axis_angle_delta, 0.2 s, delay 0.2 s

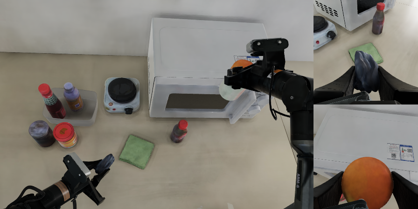R 366 -303 390, 71 7 -70, 11 -99 2, 68. L 188 77 140, 56 -65 -51, -76 -65 0, 28. Camera 0 -4 881, 48 -11 -87, -5 -99 10

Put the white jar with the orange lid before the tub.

right position: -1.8 6.1 -3.7; rotation: 0.00 0.18 0.98 18.0; gripper: 2.8
left position: 0.0 0.0 0.0; rotation: -0.18 -0.05 0.98 0.1; gripper: 0.0
